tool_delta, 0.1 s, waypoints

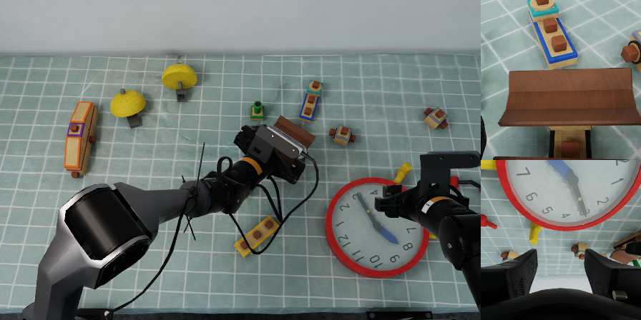R 288 707 247, -2 84 55, -100 -1 -2, 53. L 86 793 385, 53 51 68, 79 0 -62, 98. Camera 852, 0 92 40, 100 0 0

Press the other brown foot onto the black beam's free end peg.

R498496493501498500501 L503501501500502501501
